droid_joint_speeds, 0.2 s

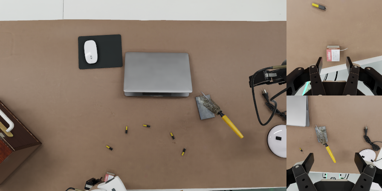R joints -2 1 3 -95 0 93 -1, 553 -385 311, -6 -1 -100, 7 -100 1, 88. L joints -20 -37 -40 -161 -29 126 -17, 196 138 74, -3 1 -100, -26 -96 0, 56. Camera 451 4 866, 12 -2 -99, -2 -100 2

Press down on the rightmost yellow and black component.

[0.00, 0.00, 0.00, 0.00, 0.00, 0.00, 0.00, 0.00, 0.01, -0.06, 0.01, 0.00, -0.04, -0.04, 0.04, 0.37]
